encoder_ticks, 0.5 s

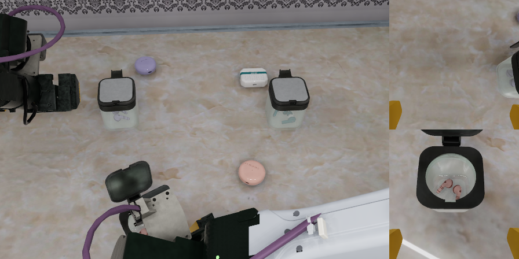R joints 82 94 58 -30 33 48, 134 37 101, 57 27 -77, 45 -89 2, 93. L joints -5 92 61 -19 -4 -7, 422 259 137, 64 -1 -76, 0 -100 1, 93. Camera -120 5 703, 62 -3 -78, -5 -100 0
2983,3114,2705,1705,2421,2599,93,1990,3091,2743,1834,2001,1969,93

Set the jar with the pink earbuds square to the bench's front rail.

3007,3123,2705,1733,2476,2625,93,1990,3063,2725,1864,1985,1970,93
